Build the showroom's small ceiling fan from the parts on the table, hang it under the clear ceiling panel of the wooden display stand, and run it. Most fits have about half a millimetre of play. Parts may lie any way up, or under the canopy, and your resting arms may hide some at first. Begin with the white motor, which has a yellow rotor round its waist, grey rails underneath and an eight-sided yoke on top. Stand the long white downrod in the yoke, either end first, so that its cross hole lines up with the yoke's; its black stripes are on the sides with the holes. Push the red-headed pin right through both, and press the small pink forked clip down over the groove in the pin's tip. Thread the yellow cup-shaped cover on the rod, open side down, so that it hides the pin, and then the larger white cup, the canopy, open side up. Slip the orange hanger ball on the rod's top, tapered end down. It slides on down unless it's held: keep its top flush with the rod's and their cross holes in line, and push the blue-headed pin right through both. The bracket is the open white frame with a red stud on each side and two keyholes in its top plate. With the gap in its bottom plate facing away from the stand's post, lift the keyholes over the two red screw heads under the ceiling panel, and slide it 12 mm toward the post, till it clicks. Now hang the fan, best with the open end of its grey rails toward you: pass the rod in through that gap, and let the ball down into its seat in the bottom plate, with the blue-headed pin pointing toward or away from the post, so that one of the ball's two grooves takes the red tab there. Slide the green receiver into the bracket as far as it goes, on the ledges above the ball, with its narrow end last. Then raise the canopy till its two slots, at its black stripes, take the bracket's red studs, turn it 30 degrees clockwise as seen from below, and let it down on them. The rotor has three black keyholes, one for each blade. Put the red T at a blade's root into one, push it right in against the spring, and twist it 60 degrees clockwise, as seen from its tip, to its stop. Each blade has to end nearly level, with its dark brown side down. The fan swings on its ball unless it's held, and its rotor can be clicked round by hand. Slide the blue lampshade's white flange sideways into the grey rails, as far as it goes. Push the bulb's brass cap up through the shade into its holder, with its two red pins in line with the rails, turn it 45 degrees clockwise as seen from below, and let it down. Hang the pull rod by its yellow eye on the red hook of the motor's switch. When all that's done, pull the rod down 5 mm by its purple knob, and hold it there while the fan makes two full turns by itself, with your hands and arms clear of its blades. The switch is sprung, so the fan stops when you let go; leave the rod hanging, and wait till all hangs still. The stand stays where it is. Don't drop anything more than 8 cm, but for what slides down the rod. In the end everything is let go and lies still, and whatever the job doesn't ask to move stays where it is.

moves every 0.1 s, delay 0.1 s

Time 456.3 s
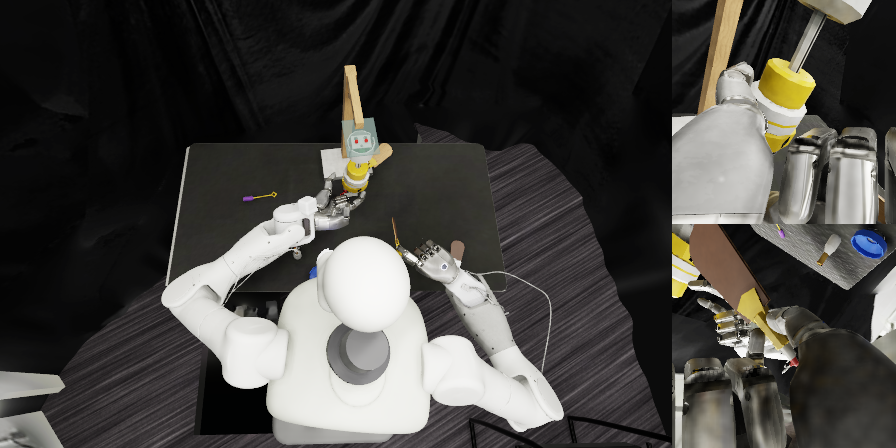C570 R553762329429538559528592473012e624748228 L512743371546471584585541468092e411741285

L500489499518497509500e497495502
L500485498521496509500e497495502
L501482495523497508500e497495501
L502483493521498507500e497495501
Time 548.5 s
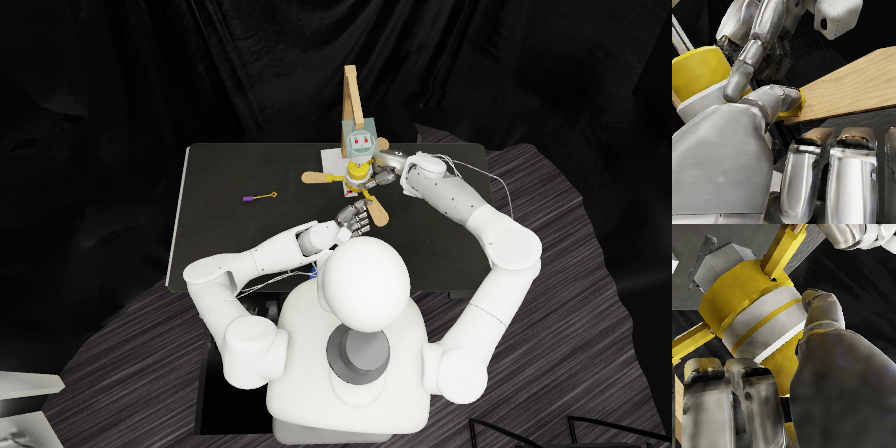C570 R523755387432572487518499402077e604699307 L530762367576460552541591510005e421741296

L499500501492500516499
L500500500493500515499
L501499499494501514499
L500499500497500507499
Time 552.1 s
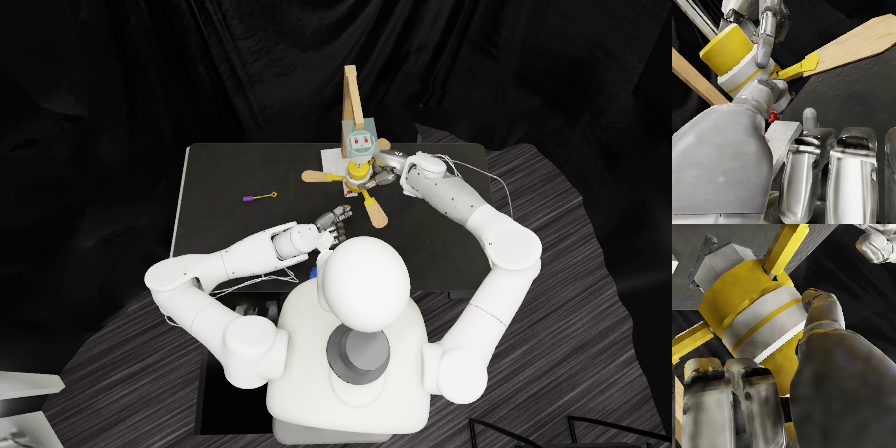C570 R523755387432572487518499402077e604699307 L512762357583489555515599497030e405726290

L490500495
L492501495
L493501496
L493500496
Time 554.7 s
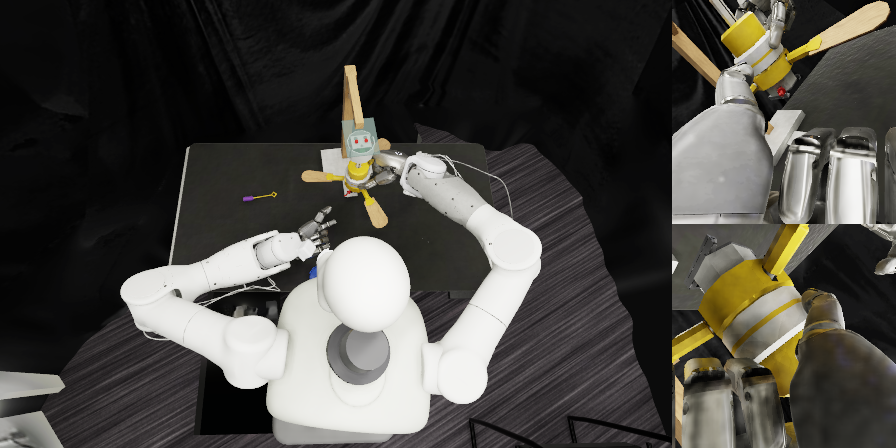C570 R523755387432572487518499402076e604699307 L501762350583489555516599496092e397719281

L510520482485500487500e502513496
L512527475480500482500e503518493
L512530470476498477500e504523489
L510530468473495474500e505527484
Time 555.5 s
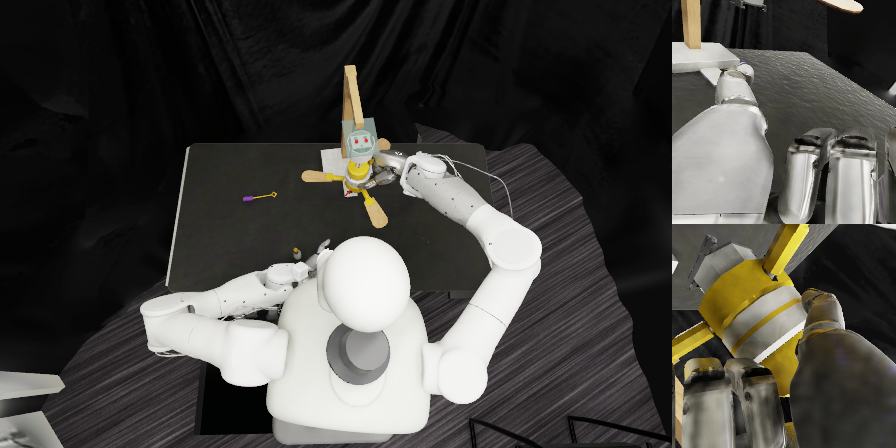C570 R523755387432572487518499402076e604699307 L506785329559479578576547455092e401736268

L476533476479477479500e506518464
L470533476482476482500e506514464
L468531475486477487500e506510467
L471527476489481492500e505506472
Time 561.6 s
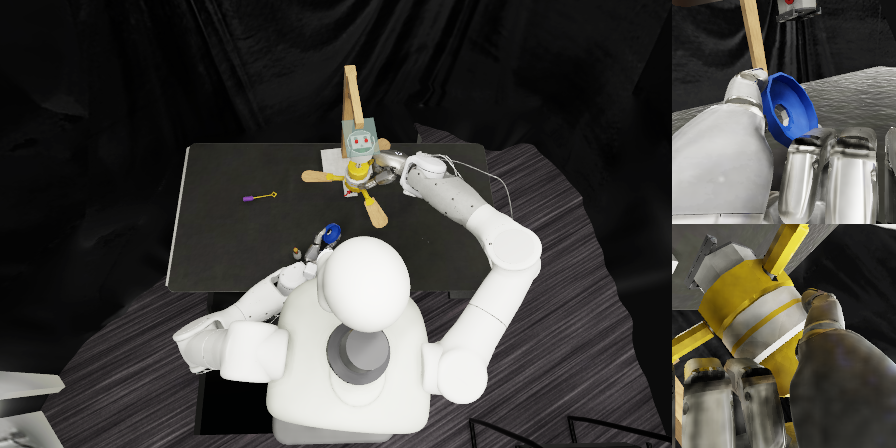C570 R523755387432572487518499402076e604699307 L501796349548459577561579504068e416756259

L519502493507508512490e505504501
L521503493508509514490e506505503
L521504494510508516490e507505503
L520505495512508518490e508506503
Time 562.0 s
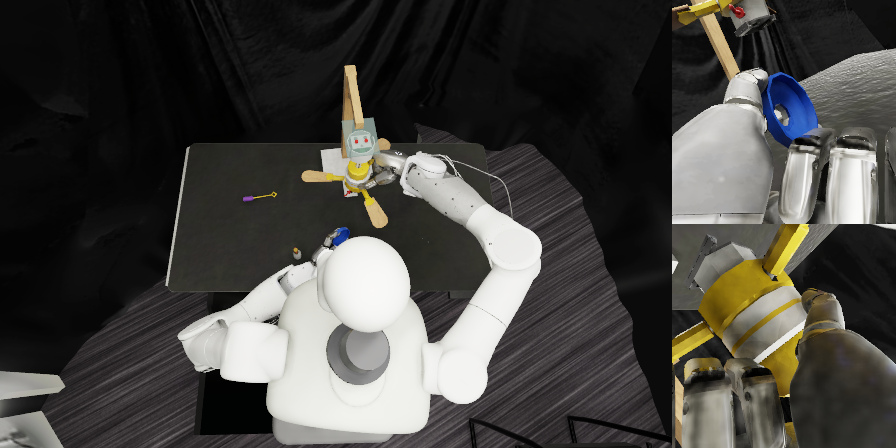C570 R523755387432572487518499402076e604699307 L509797346565463566544590507068e419758260

L518505497512508519490e509506503
L516505498513506519490e509506503
L514504501514504519490e509506503
L512502504514503518490e510505503
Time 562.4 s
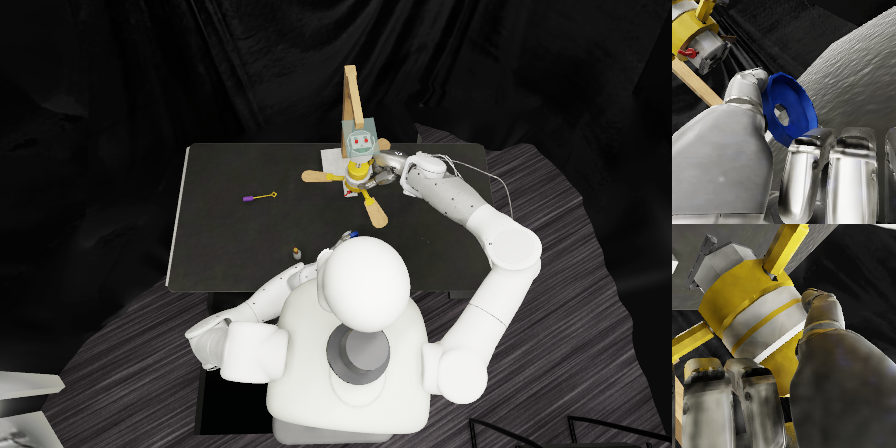C570 R523755387432572487518499402076e604699307 L517800345582474552516596522068e422760261

L509500506514503517490e509505503
L507499507513501516490e508504503
L505497508513500514490e508504503
L504495508511500512490e507503503
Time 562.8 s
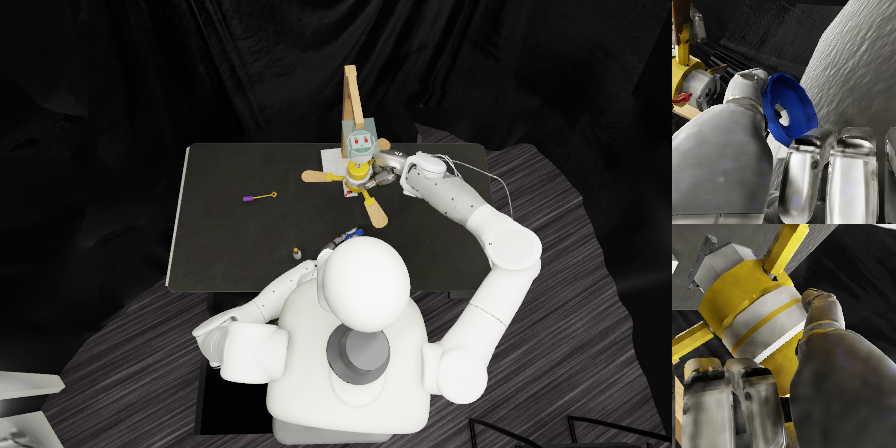C570 R523755387432572487518499402076e604699307 L520800348588488546492591541068e426762262

L503495507509499509490e506503502
L502496506507499506490e504502502
L501497504504499504490e502501501
L501498501e501500500
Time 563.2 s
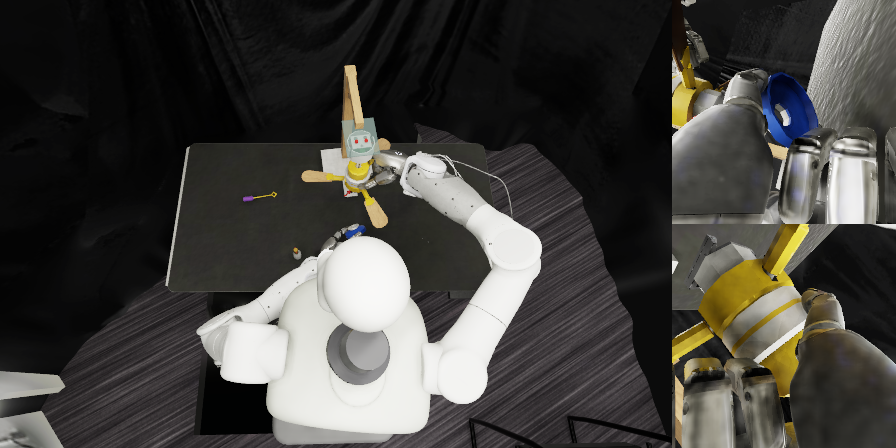C570 R523755387432572487518499402076e604699307 L521799351589494545480583551068e428763263

hold
hold
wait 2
L499500502501500501490e501500500
L499500508505498504490e504502502
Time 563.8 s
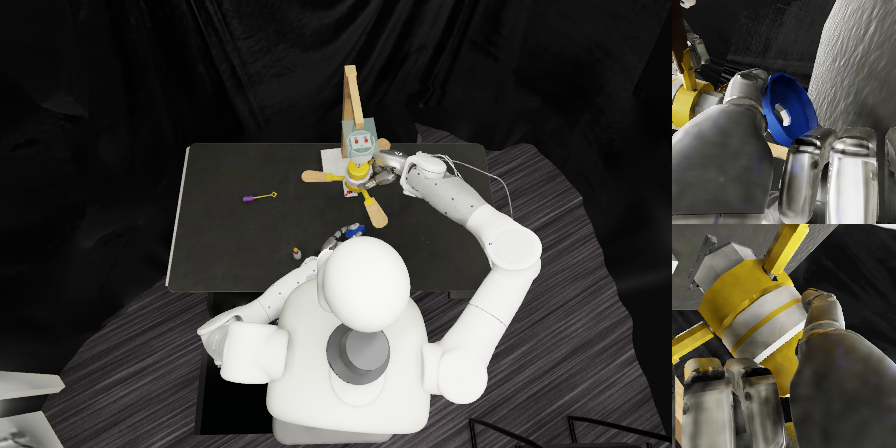C570 R523755387432572487518499402076e604699307 L521798351589494546478583552068e429764264

L498499514510496509490e509504504
L498496520515495513490e512505505
L498493524518494515490e515505507
L499488524521494516490e517506507
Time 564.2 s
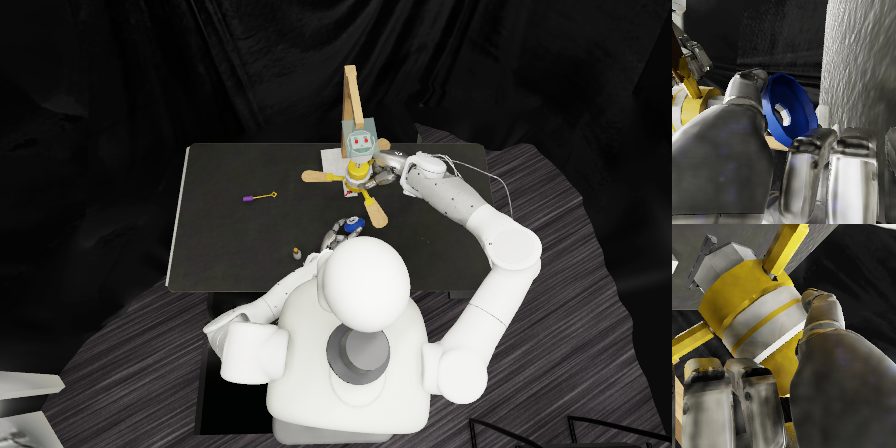C570 R523755387432572487518499402076e604699307 L520798358586501551462567563068e433765265

L501483523523493516490e518505507
L503479521523493515490e519505508
L505476517522494514490e518504508
L506476513521495513490e517503507
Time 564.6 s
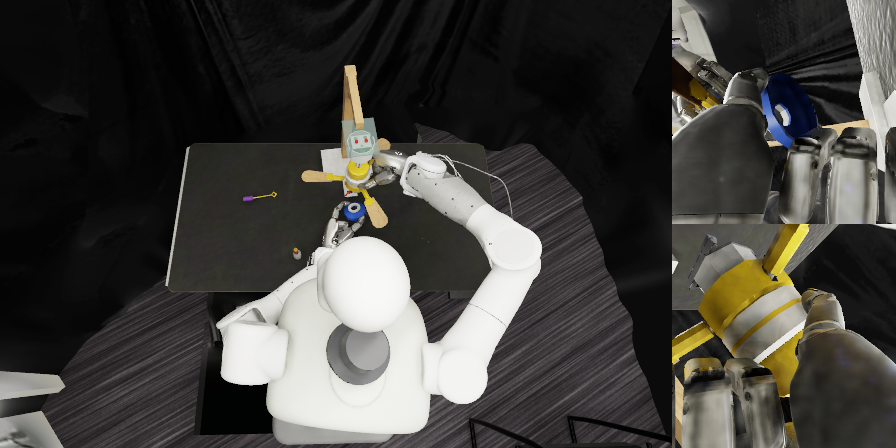C570 R523755387432572487518499402076e604699307 L520790367580503560442531575068e440767269

L507478509518496510490e515502506
L506483505513497507490e511501505
L504490502508498504490e507501503
L502497501503499501490e503500501
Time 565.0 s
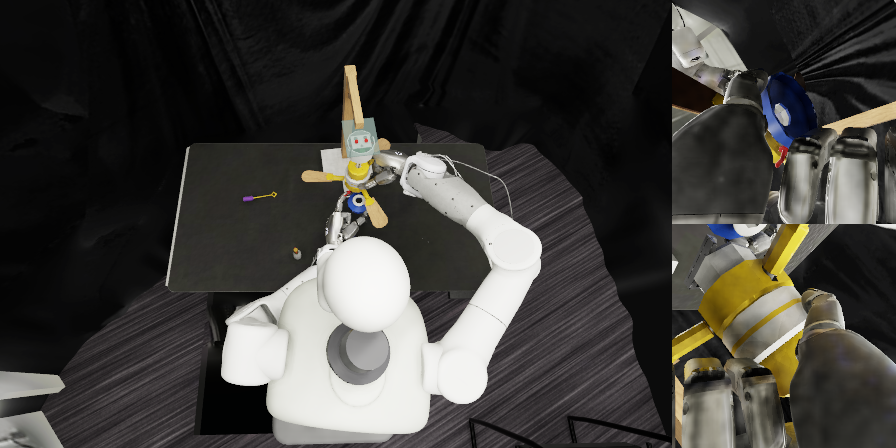C570 R523755387432572487518499402076e604699307 L522782371576500565435504576068e446768271

hold
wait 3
L500500501
L500499503499499500490
L500499504
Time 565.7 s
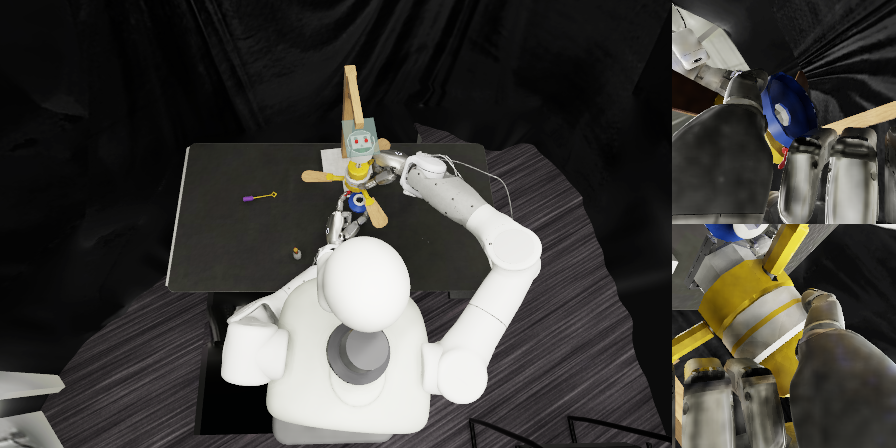C570 R523755387432572487518499402076e604699307 L523782371575499566434502575068e447768271

L500500504e514506486
L499500503e516507483
L500501501
L500500504
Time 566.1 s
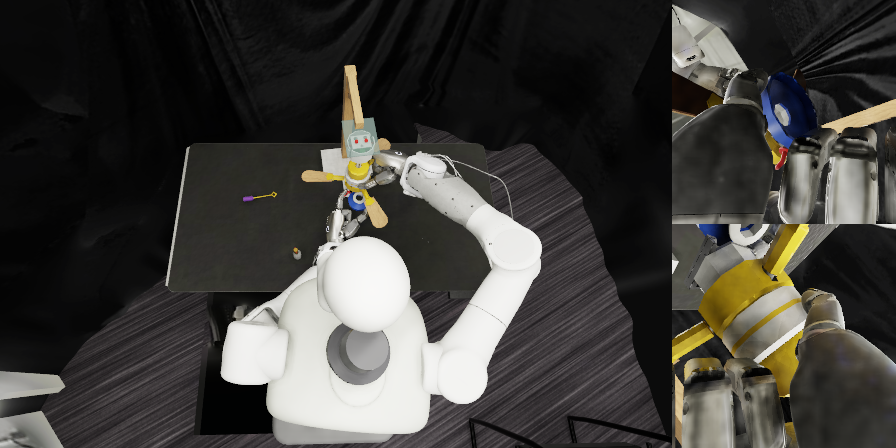C570 R523755387432572487518499402076e604699307 L522781373575500566434503575068e451770268

L500500504
L499500503e509502494
L499500503e510503493
L500500503
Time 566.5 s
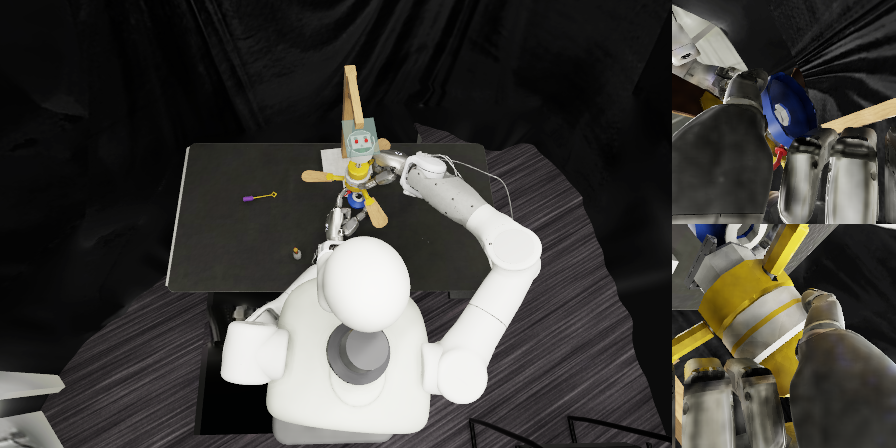C570 R523755387432572487518499402076e604699307 L522781374575500566434503575068e452770267

L500500504
L500500504
L499500504
L499500504
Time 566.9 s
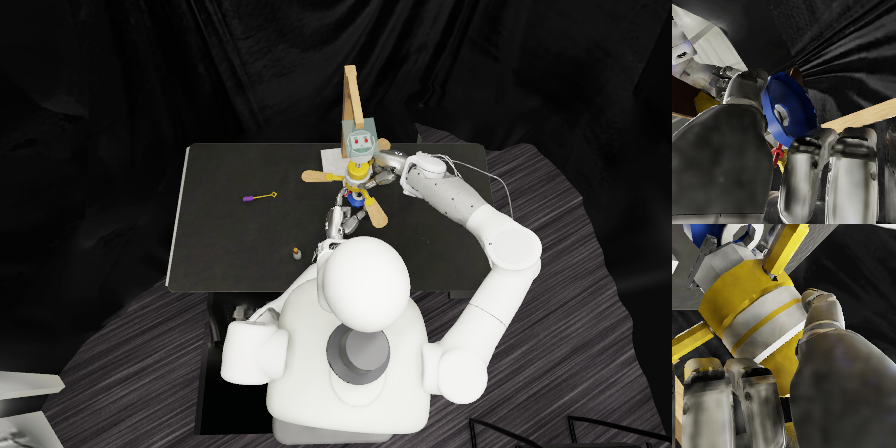C570 R523755387432572487518499402076e604699307 L522781376575500566434503575068e454770267

L500500503e506501499
L500500503e506501499
L500500503
L499500505
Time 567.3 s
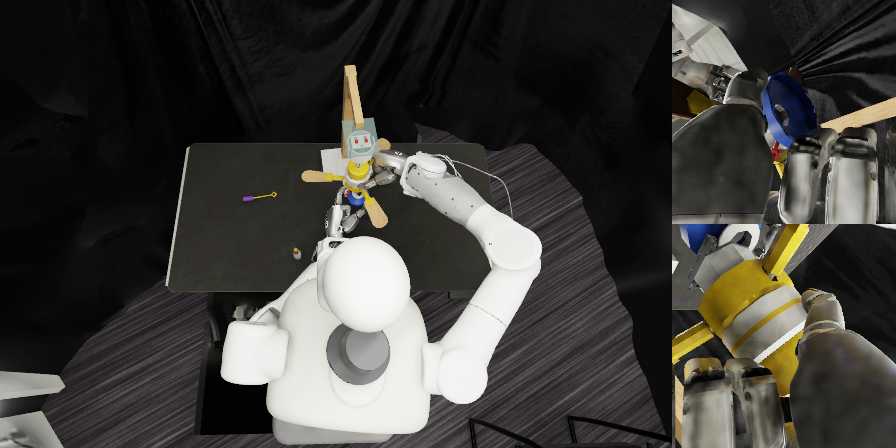C570 R523755387432572487518499402076e604699307 L522781377575500566434503575068e455770268

L499500505
L500500505
L500500506
L500500503
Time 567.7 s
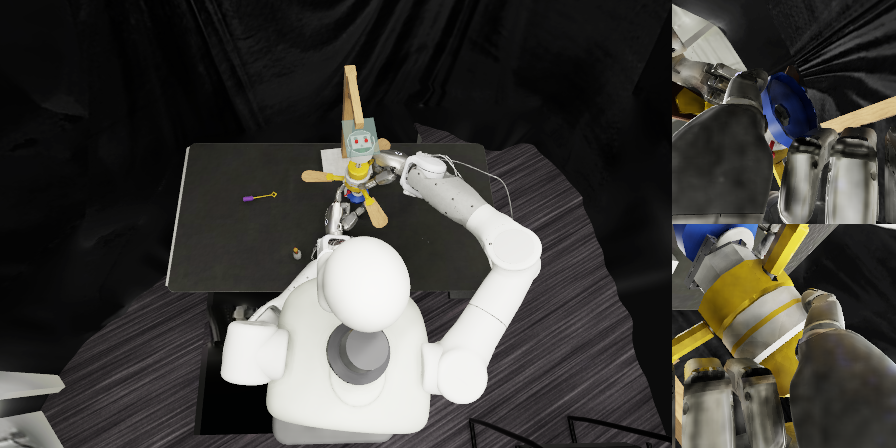C570 R523755387432572487518499402076e604699307 L521781380575500566434503575068e455770269

L500500503
L499500504
L499500504
L500500504
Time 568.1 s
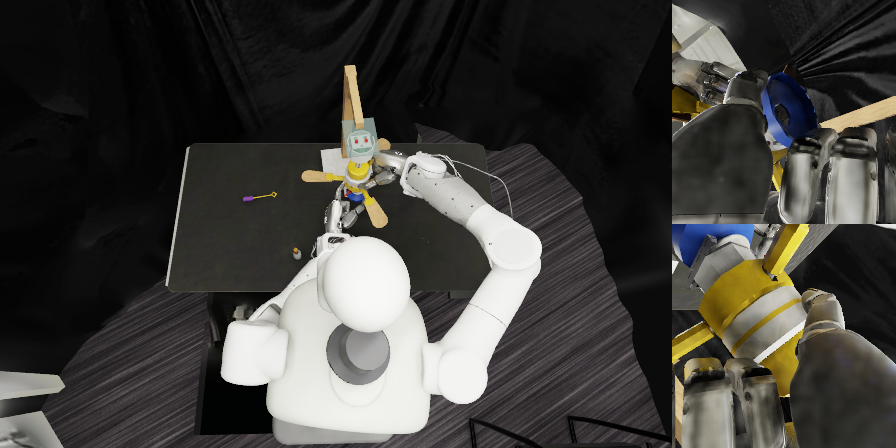C570 R523755387432572487518499402076e604699307 L521781381575500566434503575068e456770270

L500500504
L499500503
L499500503
L499500504
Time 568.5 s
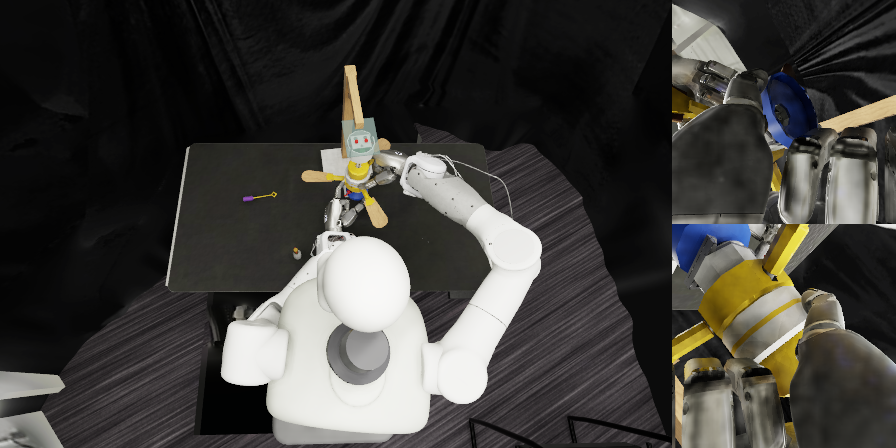C570 R523755387432572487518499402076e604699307 L521781382575500566434503575068e456770271

L500500504
L500500504
L499500504
L499500504
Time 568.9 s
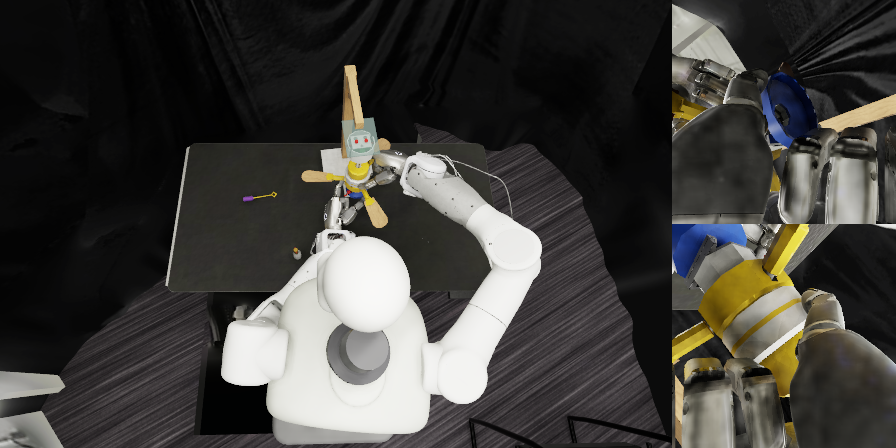C570 R523755387432572487518499402076e604699307 L520781384575500566434503575068e457769272

L500500503
hold
hold
hold
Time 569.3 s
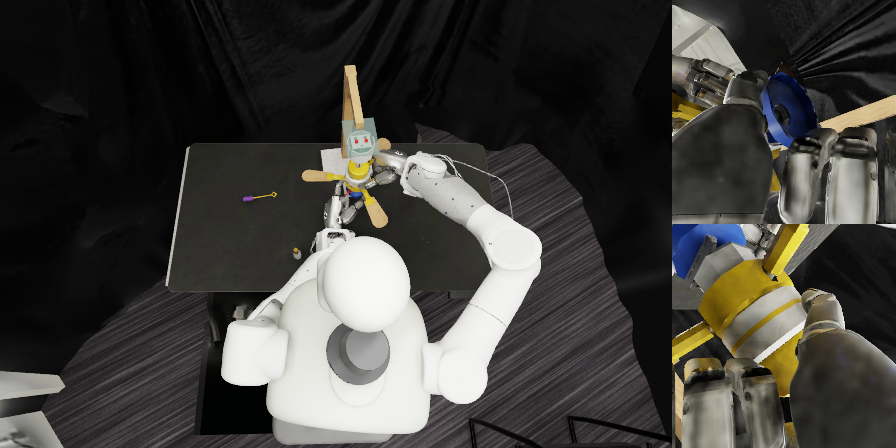C570 R523755387432572487518499402076e604699307 L520781385575500566434502575068e457769273

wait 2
L499500500500499499524
L499500500500499499524
L499500501500500500517
hold
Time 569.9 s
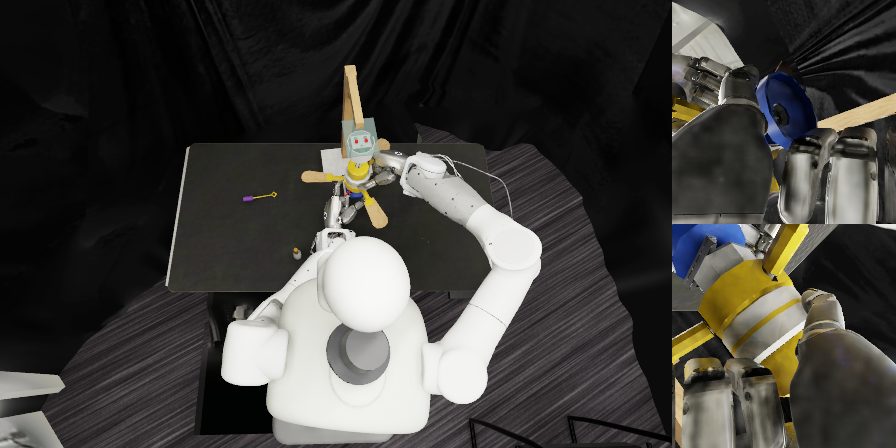C570 R523755387432572486518499402076e604699307 L520781385575499567434503575084e457769273

hold
hold
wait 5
R500500500500500500521
R500500500500500500521
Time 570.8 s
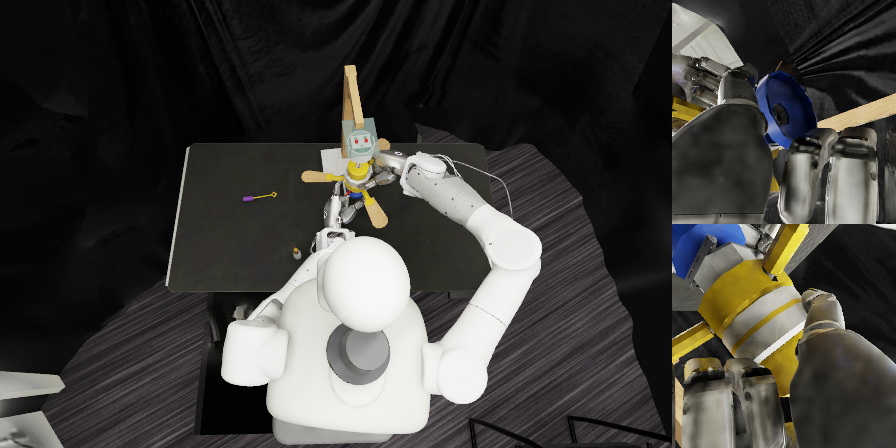C570 R523755387432572487518499402076e604699307 L520781385575499566434503575085e457769273

R500500500500500500515
hold
hold
hold
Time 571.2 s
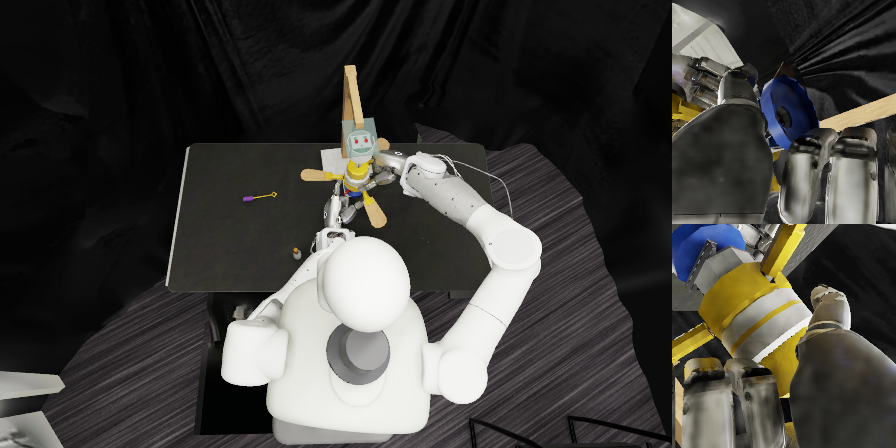C570 R523755387432572487518499402090e604699307 L520781385575499566434503575085e457769273

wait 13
R507493504e501497499
R520481510e503493497
R521478510e504492496
R510489505e502496498
R502498500
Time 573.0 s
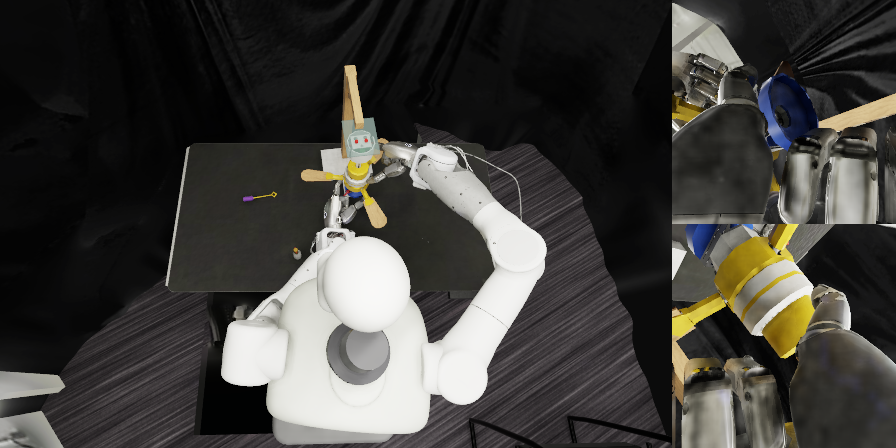C570 R529749391432572487518499402090e605697306 L520781385575499566434503575085e457769273

hold
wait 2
L491496496e491501495
L476488488e475501485
L473489486e472501483
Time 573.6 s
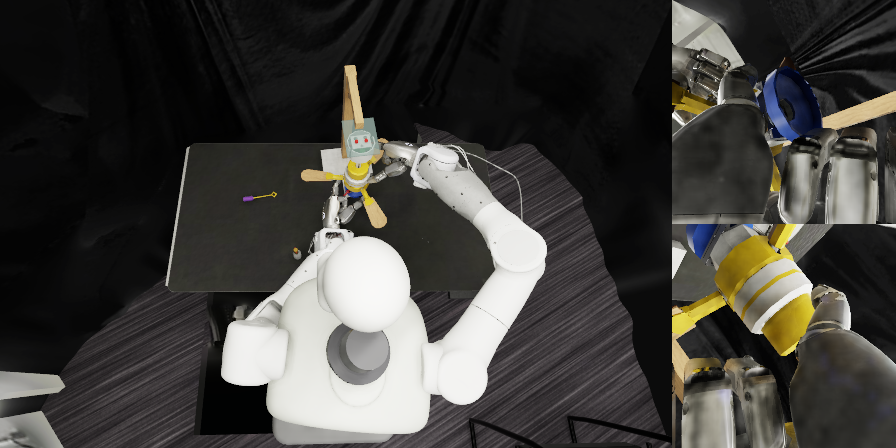C570 R529749391432572487518499402090e605697306 L517779383575499566434503575085e455769272

L487496493e486500492
L498500499
hold
hold
